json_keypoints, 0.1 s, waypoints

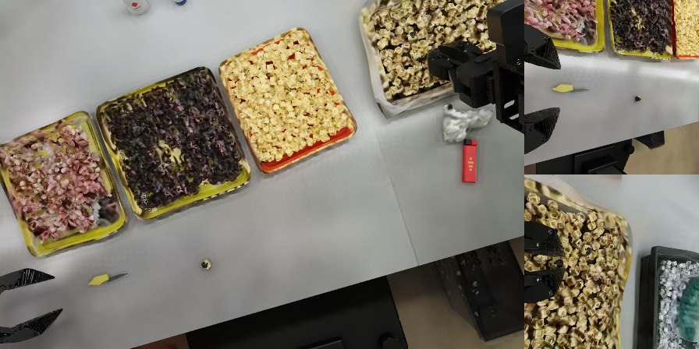R 481 -411 62, 63 10 -77, 15 -99 0, 15. L 260 337 99, 0 -65 -76, -100 0 -1, 50. Camera 284 -79 847, 10 3 -99, -28 -96 -6
{"right": {"points": [405.2, -422.6, 154.5, 478.3, -393.9, 62.1, 483.4, -428.1, 62.0]}, "left": {"points": [259.3, 414.6, 190.7, 225.1, 337.0, 99.0, 294.7, 336.9, 99.5]}}

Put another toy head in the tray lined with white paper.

{"right": {"points": [411.5, -430.6, 148.9, 483.6, -394.4, 56.6, 491.2, -444.1, 56.7]}, "left": {"points": [259.8, 414.9, 190.0, 225.2, 337.4, 98.2, 295.6, 337.8, 98.4]}}
